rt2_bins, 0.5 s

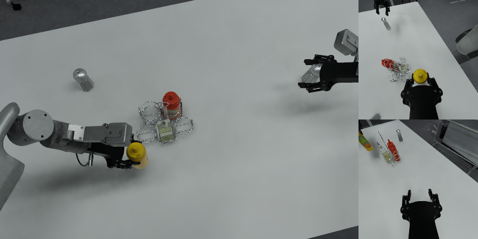R 466 -397 160, 42 64 -64, 84 -54 2, 61. L 365 87 182, -20 -67 -71, -96 28 1, 41. Camera 172 23 1030, 28 -7 -96, -24 -97 0

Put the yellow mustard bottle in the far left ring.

0 123 87 109 133 127 98 31 174 130 144 128 128 128 131
